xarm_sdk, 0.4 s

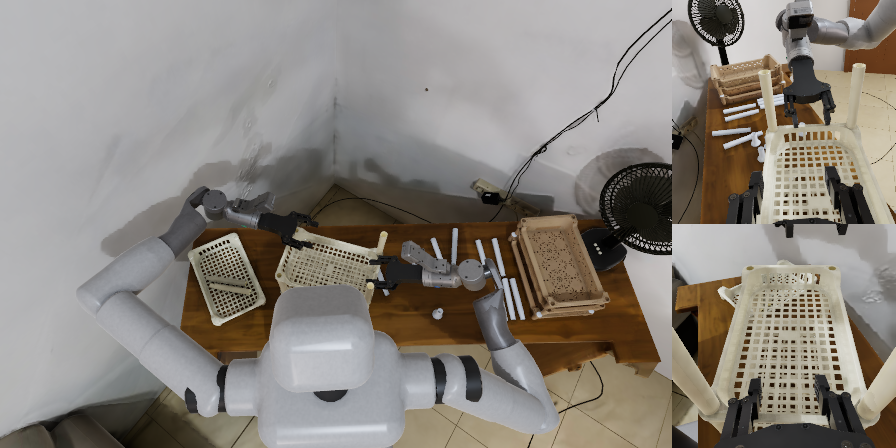R 298 -120 230, 22 90 -38, 97 -24 0, 48. L 382 41 297, -25 -95 -20, -97 26 -1, 55. Camera -84 2 1246, 46 -3 -89, -3 -100 1
right.set_servo_cartesian([298.0, -119.8, 230.3, 179.5, -67.7, 76.8])
right.set_gripper_position(568)
left.set_servo_cartesian([381.6, 41.4, 296.8, -176.8, -78.5, -108.0])
left.set_gripper_position(645)

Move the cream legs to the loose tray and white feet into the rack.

right.set_servo_cartesian([297.9, -119.7, 230.3, 179.7, -67.7, 76.7])
right.set_gripper_position(564)
left.set_servo_cartesian([367.4, -132.0, 285.6, -176.5, -84.3, -109.3])
left.set_gripper_position(657)
